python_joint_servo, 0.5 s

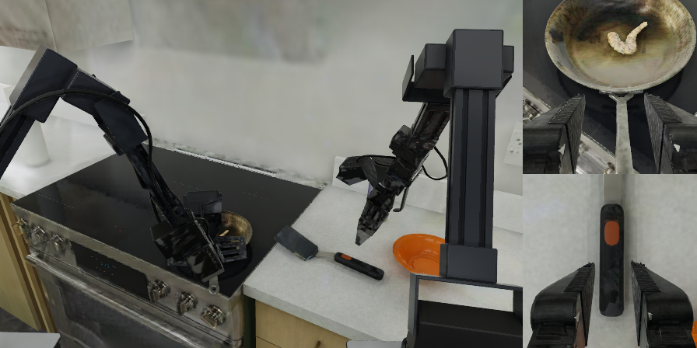R joints -9 35 13 35 38 -99, 448 -299 93, 18 32 -93, 88 -48 0, 27. L joints -57 40 29 -76 -57 24, 376 38 116, 86 15 -48, 17 -99 0, 46. Camera -290 -94 639, 89 3 -46, 3 -100 0
right.servo_j([-0.150, 0.607, 0.227, 0.609, 0.664, -1.722])
right.gripper.move(0.027)
left.servo_j([-0.997, 0.699, 0.510, -1.334, -0.987, 0.415])
left.gripper.move(0.046)

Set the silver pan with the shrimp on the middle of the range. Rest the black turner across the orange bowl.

right.servo_j([-0.167, 0.633, 0.187, 0.610, 0.712, -1.742])
right.gripper.move(0.028)
left.servo_j([-1.021, 0.709, 0.501, -1.355, -0.997, 0.433])
left.gripper.move(0.045)
